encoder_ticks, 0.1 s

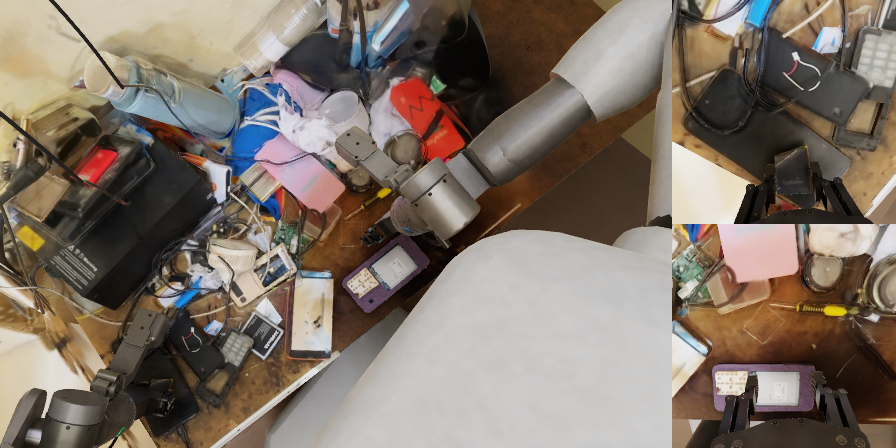R joints 51 66 -101 -129 120 2 -66, 251 -214 103, 25 -3 -97, -12 -99 0, 51. L joints -69 52 111 -97 -54 43 -14, 355 205 40, 8 -18 -98, -91 -41 0, 33. Camera 133 38 940, 20 -23 -95, -76 -65 0
2633,2801,899,575,3413,2072,1302,51,1261,2636,3305,949,1437,2541,1887,33

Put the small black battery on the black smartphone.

2633,2801,899,575,3413,2072,1302,50,1271,2627,3309,964,1441,2531,1890,27
